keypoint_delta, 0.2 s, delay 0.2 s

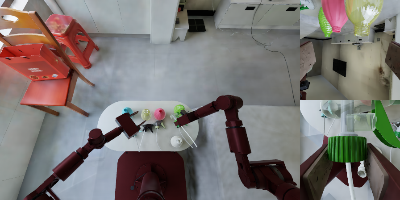R 164 711 120, -46 88 -14, 80 48 36, 30. L -66 783 168, 72 39 57, -63 5 77, 73. Base. Head 0 70. Camera 977, 0 94 34, 100 0 0

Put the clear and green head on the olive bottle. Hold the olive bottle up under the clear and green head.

R500500500524514511475486489 L502495498475520504488528503 B500500501
